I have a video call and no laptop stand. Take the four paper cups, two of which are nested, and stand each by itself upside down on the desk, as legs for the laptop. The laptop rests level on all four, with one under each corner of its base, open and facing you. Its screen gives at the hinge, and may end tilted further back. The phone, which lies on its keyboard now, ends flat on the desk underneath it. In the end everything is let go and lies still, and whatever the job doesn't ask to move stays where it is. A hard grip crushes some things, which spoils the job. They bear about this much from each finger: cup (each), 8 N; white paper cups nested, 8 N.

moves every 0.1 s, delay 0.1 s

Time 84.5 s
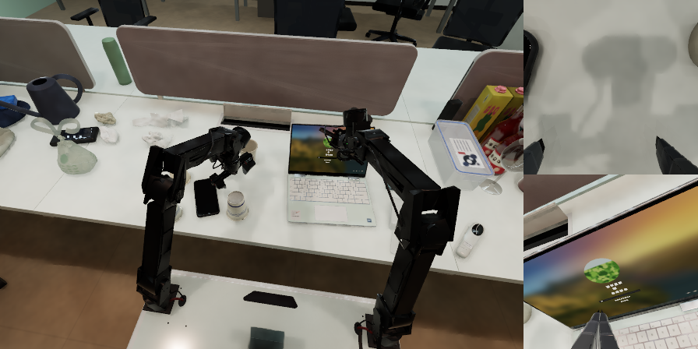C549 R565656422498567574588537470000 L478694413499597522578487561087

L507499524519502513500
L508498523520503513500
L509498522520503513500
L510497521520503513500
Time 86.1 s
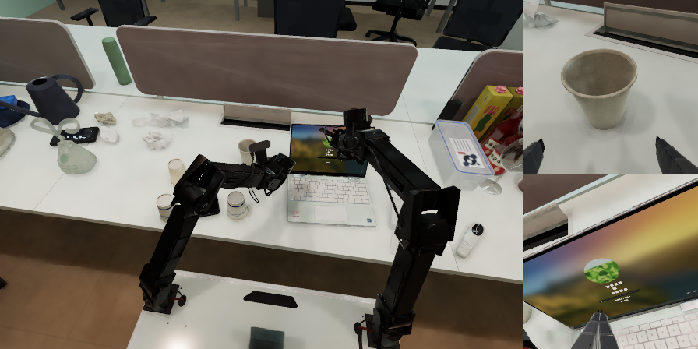C549 R565656422498567574588537470000 L495687430466540585593502537087

L498495502503498500500
L498496502503498500500
L499497502
L499498501
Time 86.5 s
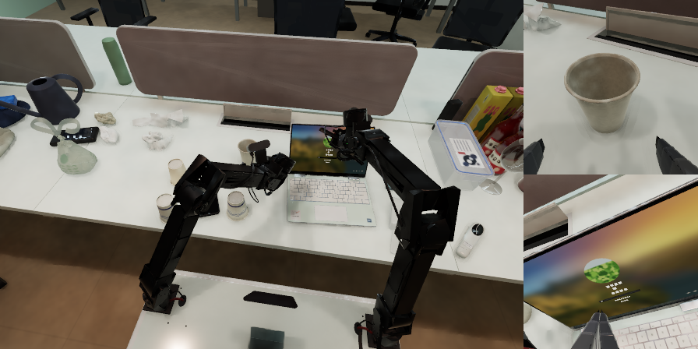C549 R565656422498567574588537470000 L495686430464538585593502538087

hold
hold
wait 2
L496504514
L492509527
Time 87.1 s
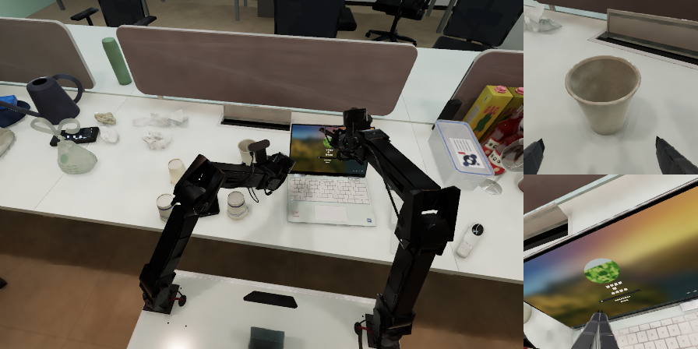C549 R565656422498567574588537470000 L495685431464537585592501539087

L489512532
L491512529
L495510525
L497509521500503499500
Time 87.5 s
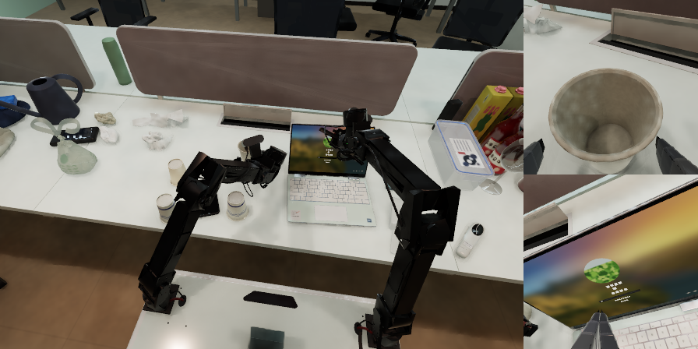C549 R565656422498567574588537470000 L489690442462537585591502541087

L498507517
L502503509500502498482
L504501504500502498482
L504501501499502499490
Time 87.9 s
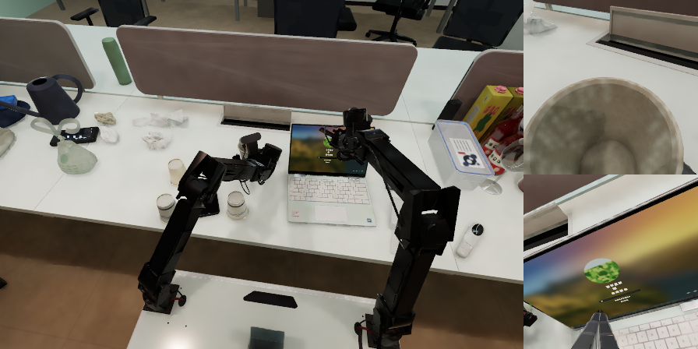C549 R565656422498567574588537470000 L487692447462537585592502540075

L504501501
L504501500
L504502500
L503502500499501499491
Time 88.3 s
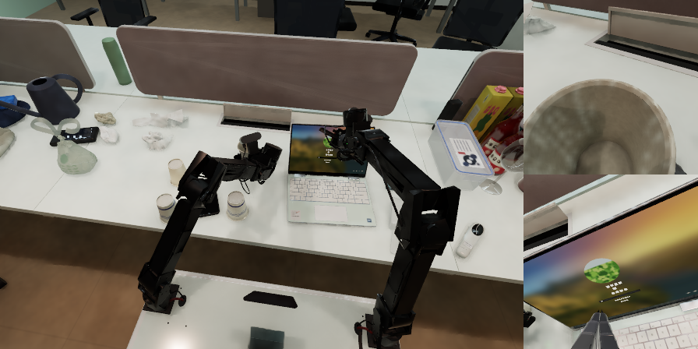C549 R565656422498567574588537470000 L488692447463537585592501539070

L502501500500501499491
L501500500500500500495
hold
hold
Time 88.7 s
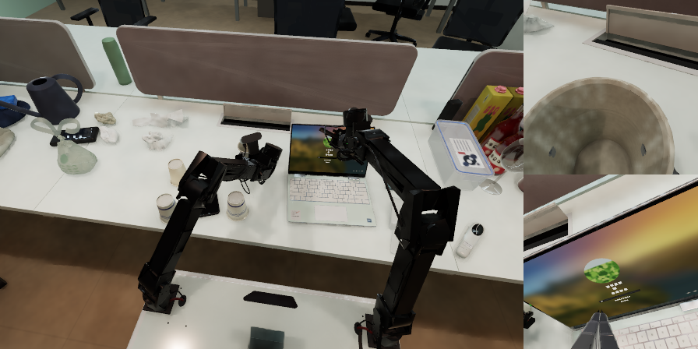C549 R565656422498567574588537470000 L488692447464538585592501539062

hold
L499488500
L499475500
L500477500
L500484500
L499495499
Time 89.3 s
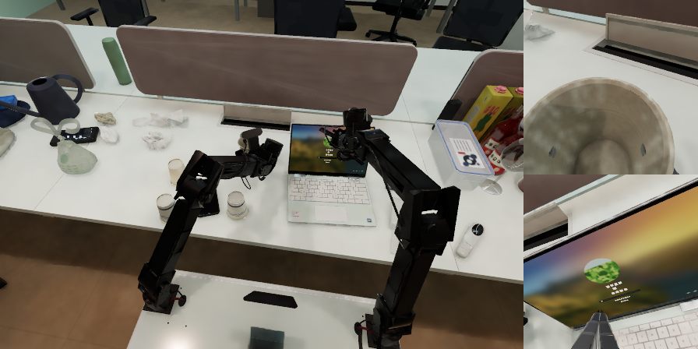C549 R565656422498567574588537470000 L488687447464538585592502538062

L499497499
L499497499
L499497499
L499497500
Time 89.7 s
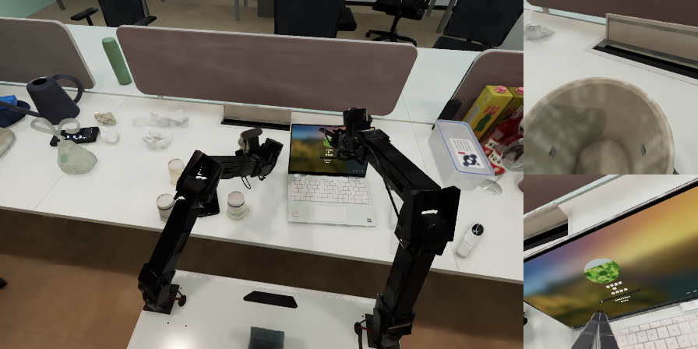C549 R565656422498567574588537470000 L488687447464538585592502538062

L499497500
L499497500
hold
hold
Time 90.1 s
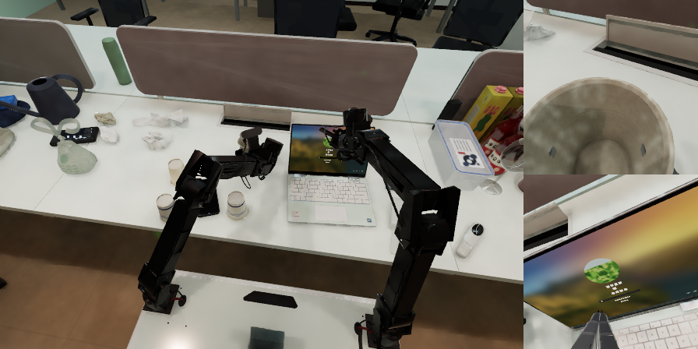C549 R565656422498567574588537470000 L488686447464538585592501538062

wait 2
L496500497494499494500
L492500494489498488500
L491499492485498484500
L491500491484498483500
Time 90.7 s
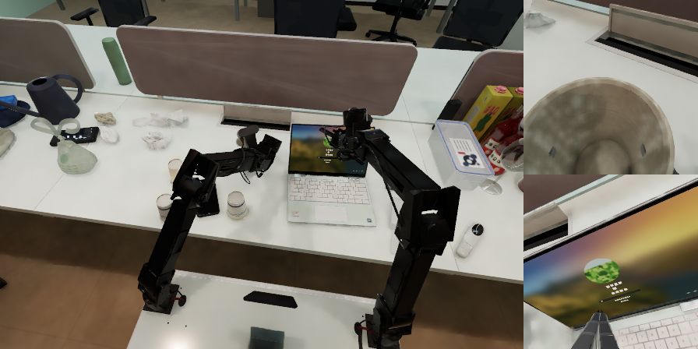C549 R565656422498567574588537470000 L487685446466548581591497540062

L493504489483498483500
L494505488482498483500
L494505488482497484500
L494504487483497484500
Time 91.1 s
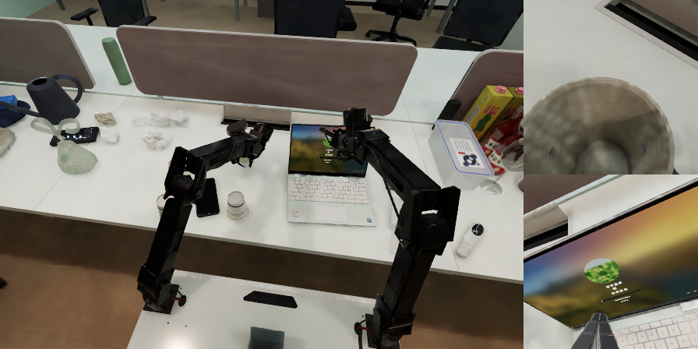C549 R565656422498567574588537470000 L483685443475569568588486546062

L495505486483497484500
L496506486482497484500
L496506487482497484500
L496510486482497484500
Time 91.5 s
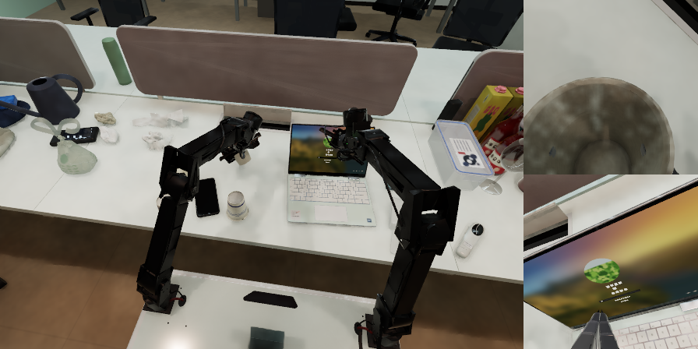C549 R565656422498567574588537470000 L480684439488585552581479554062

L496514485481497485500
L497512485481497484500
L497512485481497484500
L497512485481497484500
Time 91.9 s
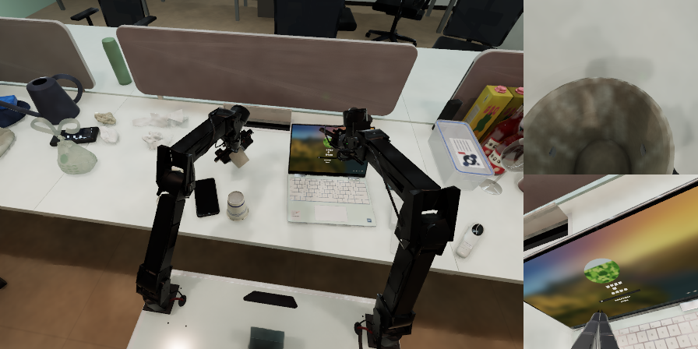C549 R565656422498567574588537470000 L478686435503594533574476563062

L498513485481497484500
L498513485480497484500
L499516486482498486500
L499519486483498487500
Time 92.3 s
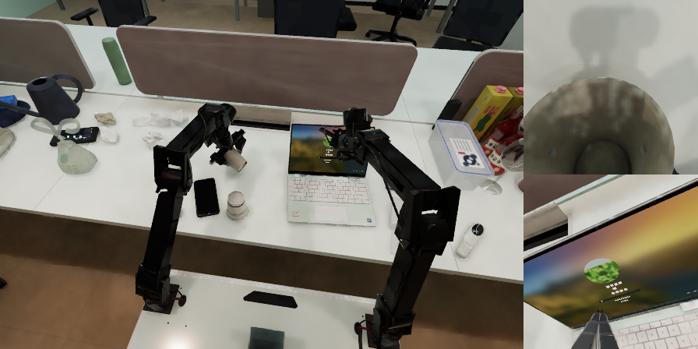C549 R565656422498567574588537470000 L476689432520597513565477572062

L502520490489499491500
L504519494494500495500
L504515497498500498500
L504509499
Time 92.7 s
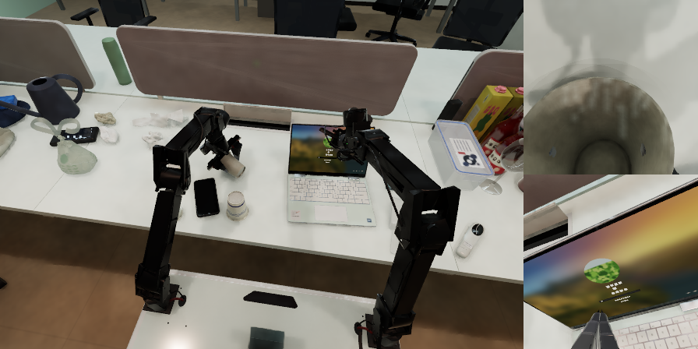C549 R565656422498567574588537470000 L474695429527596503562480576062

L504504499
L504501499499501498526
L503501498498501498526
L503501498498500498515
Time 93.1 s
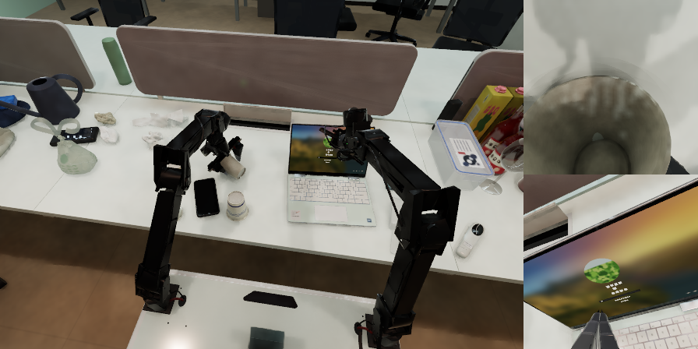C549 R565656422498567574588537470000 L475696429528596504562479576079

L503503496498500498500
L502504497
L501501499
hold
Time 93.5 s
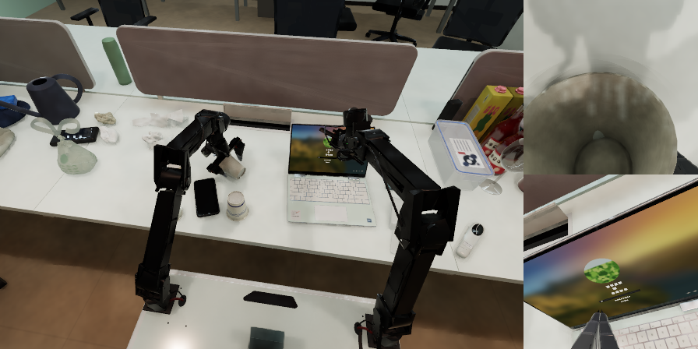C549 R565656422498567574588537470000 L475697429529596502562480576087

L501499500503499507500
L500498500506497513500
L500496499508496518500
L498491502510495518500
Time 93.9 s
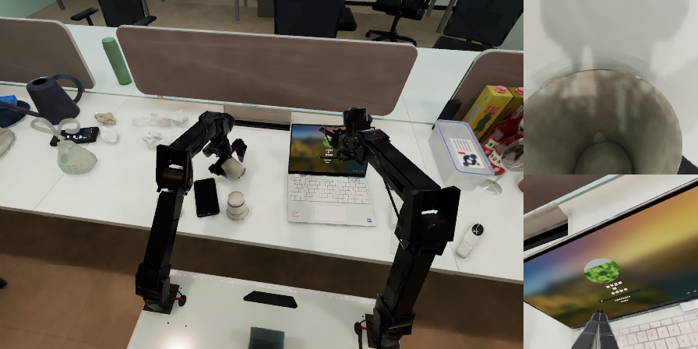C549 R565656422498567574588537470000 L476697428520598505563483576087

L495493502510495519500
L495494502510495519500
L495495502511496519500
L496495502511496519500
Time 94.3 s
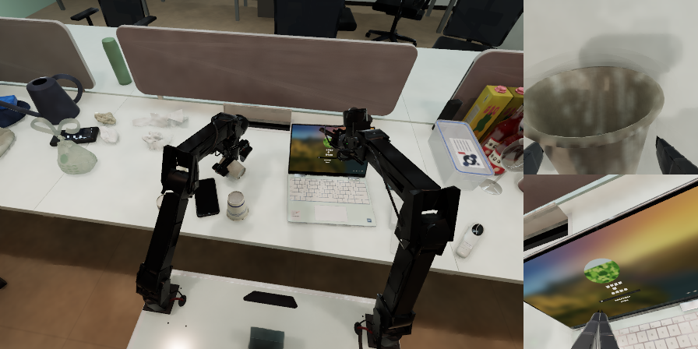C549 R565656422498567574588537470000 L476696428496599516563490577087

L495496503512496519500
L495497503512496519500
L495498503512497519500
L495498504512497519500
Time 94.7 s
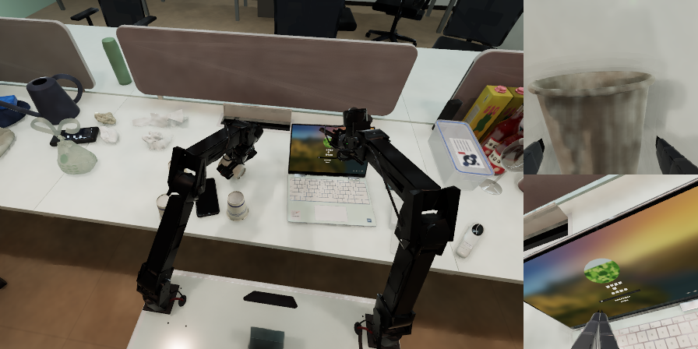C549 R565656422498567574588537470000 L476696427474592529563494577087

L494500503512497519500
L494501502512497519500
L495500502512497520500
L495499502512497520500
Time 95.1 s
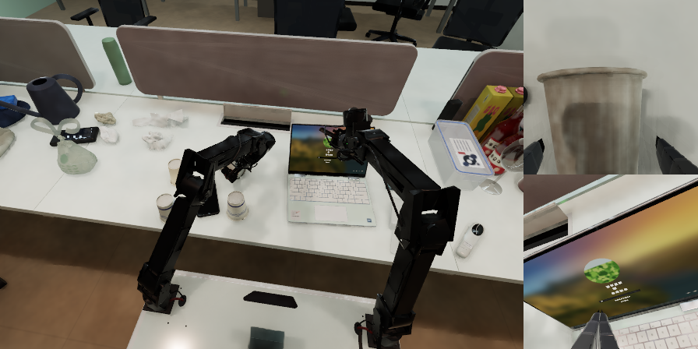C549 R565656422498567574588537470000 L476696428454580540563497578087

L495498502512497520500
L495496502512497520500
L494495501508498514500
L495495500504499507500
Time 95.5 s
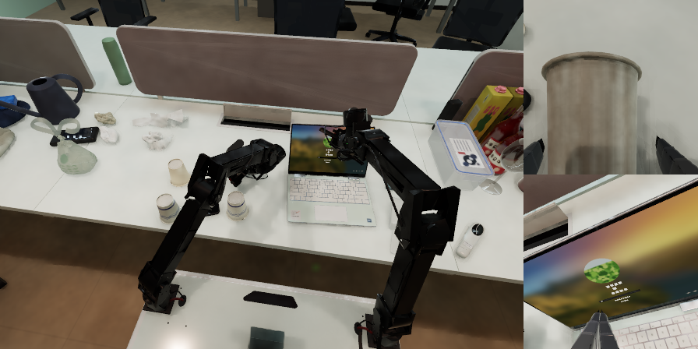C549 R565656422498567574588537470000 L477698428438563547561500579087

L495494502503499503500
L495495502502500503500
L496495501502500503500
L496494501502500503500
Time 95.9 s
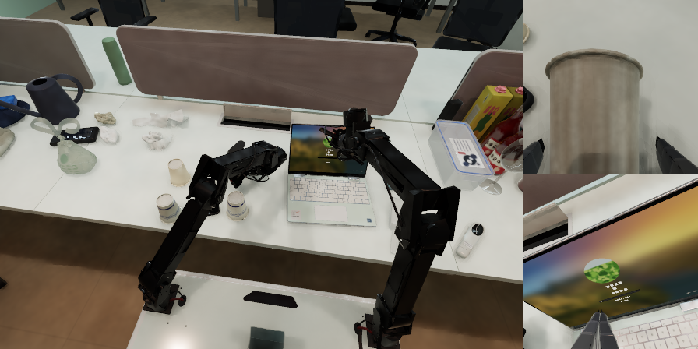C549 R565656422498567574588537470000 L476698428437561548561501579087

L497495502
L498496501
L499497500
hold
